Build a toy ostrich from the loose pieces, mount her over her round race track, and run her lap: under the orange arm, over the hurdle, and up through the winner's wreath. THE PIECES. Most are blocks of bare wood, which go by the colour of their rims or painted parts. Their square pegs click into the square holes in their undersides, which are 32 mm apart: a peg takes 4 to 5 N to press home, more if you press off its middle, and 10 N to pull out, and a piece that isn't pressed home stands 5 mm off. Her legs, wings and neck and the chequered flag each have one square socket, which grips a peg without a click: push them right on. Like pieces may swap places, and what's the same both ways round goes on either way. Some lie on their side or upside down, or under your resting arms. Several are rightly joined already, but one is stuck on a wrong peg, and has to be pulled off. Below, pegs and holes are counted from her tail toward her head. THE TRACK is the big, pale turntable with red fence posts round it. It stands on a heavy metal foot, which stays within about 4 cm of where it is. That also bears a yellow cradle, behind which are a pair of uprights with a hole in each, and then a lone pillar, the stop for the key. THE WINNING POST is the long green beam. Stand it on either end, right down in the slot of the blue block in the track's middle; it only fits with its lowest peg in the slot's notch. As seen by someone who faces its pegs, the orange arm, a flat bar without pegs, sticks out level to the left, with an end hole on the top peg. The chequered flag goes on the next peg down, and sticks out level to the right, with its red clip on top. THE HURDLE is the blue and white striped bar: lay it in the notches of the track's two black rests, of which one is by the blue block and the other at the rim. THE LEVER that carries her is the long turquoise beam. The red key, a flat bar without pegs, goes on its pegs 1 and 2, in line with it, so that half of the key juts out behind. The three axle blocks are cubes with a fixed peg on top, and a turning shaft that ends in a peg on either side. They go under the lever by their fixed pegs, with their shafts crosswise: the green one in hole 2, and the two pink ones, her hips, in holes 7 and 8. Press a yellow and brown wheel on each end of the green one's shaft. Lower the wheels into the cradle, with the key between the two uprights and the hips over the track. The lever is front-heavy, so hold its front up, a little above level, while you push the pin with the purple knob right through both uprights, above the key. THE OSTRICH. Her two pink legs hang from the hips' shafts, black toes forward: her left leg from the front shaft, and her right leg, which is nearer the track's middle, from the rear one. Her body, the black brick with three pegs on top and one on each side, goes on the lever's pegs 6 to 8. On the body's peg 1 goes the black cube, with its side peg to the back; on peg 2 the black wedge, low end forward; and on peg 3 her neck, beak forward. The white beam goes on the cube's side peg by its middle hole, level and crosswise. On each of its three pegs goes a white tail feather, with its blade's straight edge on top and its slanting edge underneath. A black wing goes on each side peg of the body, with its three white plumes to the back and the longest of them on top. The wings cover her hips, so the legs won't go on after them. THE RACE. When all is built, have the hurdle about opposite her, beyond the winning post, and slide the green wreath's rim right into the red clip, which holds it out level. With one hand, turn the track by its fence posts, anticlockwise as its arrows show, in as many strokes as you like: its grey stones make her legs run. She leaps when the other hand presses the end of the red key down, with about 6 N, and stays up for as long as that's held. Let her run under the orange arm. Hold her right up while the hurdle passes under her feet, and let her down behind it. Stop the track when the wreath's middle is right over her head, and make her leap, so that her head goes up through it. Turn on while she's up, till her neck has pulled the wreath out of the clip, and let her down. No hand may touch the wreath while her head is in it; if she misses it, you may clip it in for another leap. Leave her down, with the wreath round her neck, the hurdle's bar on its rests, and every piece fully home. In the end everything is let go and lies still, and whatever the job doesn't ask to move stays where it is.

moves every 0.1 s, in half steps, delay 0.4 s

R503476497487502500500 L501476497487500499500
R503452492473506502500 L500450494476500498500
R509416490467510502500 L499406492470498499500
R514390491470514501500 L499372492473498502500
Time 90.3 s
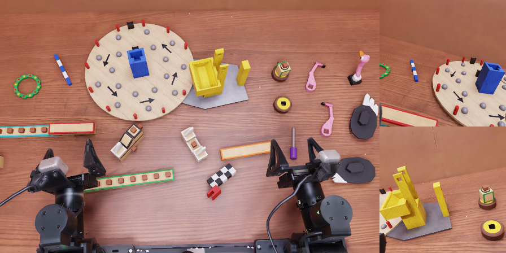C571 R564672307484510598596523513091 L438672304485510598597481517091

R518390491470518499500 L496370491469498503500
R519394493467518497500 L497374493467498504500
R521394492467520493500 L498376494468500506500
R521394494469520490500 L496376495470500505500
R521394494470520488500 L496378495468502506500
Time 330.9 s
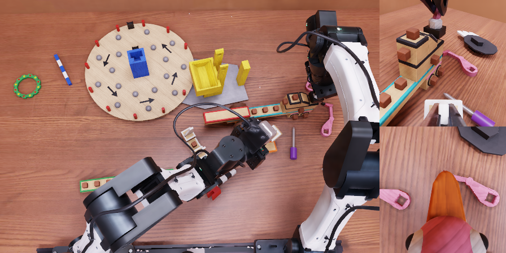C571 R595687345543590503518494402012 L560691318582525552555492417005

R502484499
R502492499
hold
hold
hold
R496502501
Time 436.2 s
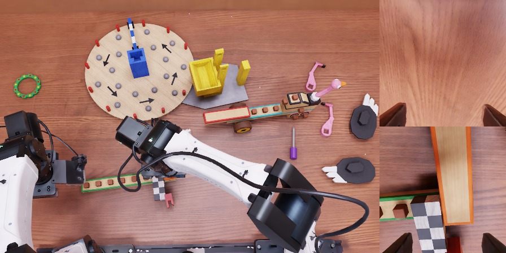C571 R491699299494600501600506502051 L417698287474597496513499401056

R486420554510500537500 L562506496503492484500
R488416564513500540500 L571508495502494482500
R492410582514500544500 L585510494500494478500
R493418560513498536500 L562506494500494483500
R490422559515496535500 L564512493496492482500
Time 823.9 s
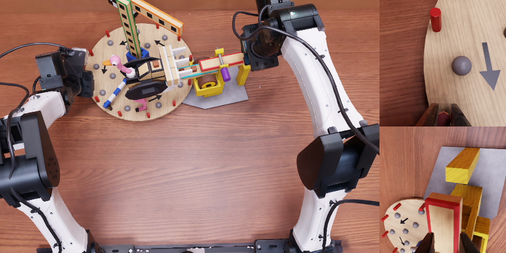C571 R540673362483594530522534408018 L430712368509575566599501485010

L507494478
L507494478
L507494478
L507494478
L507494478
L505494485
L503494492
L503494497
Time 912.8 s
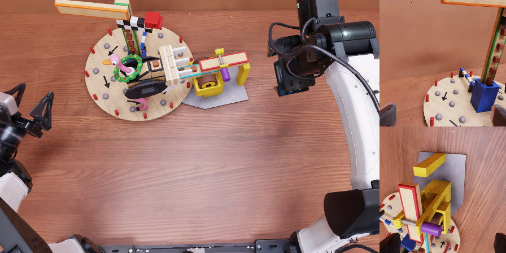C571 R552657343482593531522534409069 L419663334535505594594494465070

L477490502502488506500
L477490502502490506500
L479488501502490506500
L479488501502490506500
L479488501502490506500
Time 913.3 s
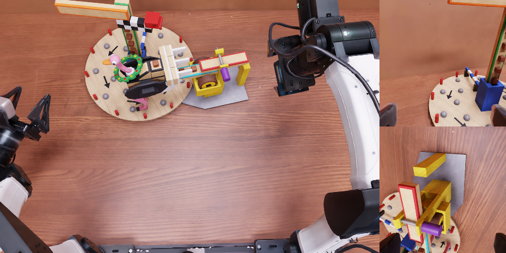C571 R552657343482593531522534409069 L417663333532506595595495469070

L479488501503490507500
L479488501503490507500
L479486501505490507500
L479486501505490507500
L479488501502490506500
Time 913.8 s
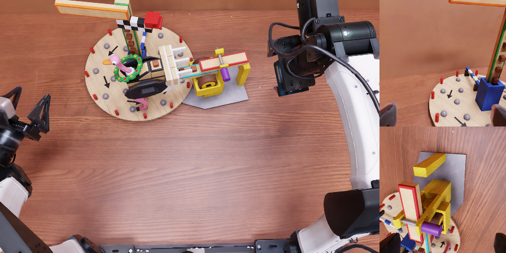C571 R552657343482593531522534409069 L417664333531506595595494469070

L479488501502490506500
L479488501502490506500
L479488501504490505500
L479486501504490505500
L481488501502492506500
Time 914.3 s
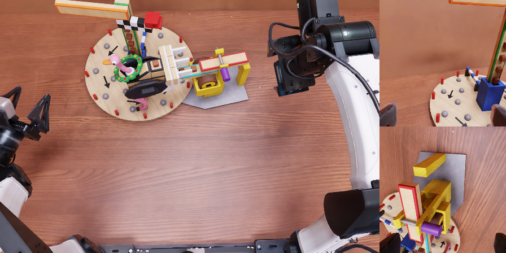C571 R552657343482593531522534409069 L417664333531506595595494469070

L480490499502492506500
L478488500502490506500
L479488501502490506500
L479488501502490506500
L481486501505492507500
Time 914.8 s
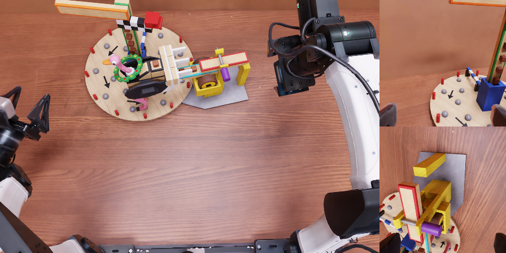C571 R552657343482593531522534409069 L417664333531506595595495469070

L479486501505490507500
L479486501504492505500
L481488501502492506500
L481488501502490506500
L479488501502490506500
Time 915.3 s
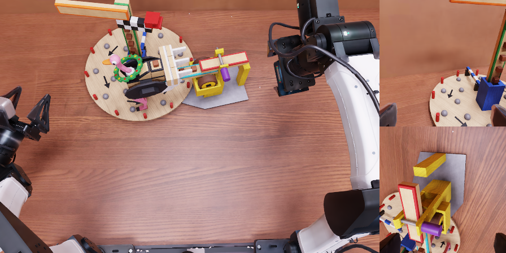C571 R552657343482593531522534409069 L417664333531506595595495469070

L479486501504490505500
L479486501505492507500
L481486501504492505500
L481488501502492506500
L479488501502490506500
L479488501502490506500
L479486501504490505500
L479486501505492507500
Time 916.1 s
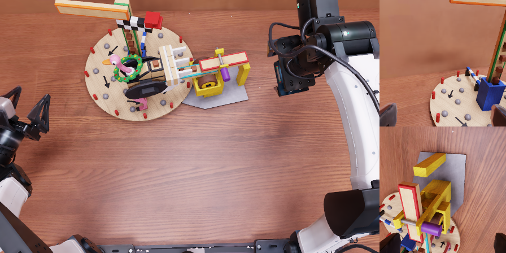C571 R552657343482593531522534409069 L417664333531506595595494469070

L481486501504492505500
L481488501502492506500
L479488501502490506500
L479488501502490506500
L479486501504490505500
L481486501505492507500
L481486501502492506500
L481488501502492506500
L479486501504490505500
L479484501505490507500
L479486501505490507500
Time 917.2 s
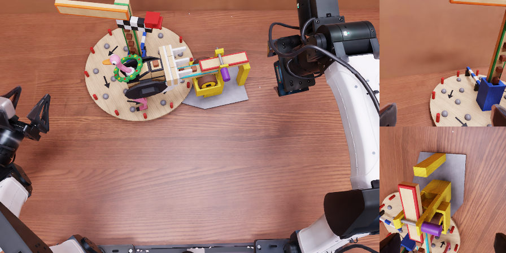C571 R552657343482593531522534409069 L417664333531506595595495469070

L481486501502492506500
L481486501502492506500
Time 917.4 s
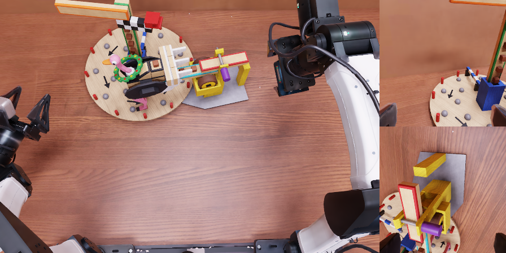C571 R552657343482593531522534409069 L417664333531506595595494469070

done
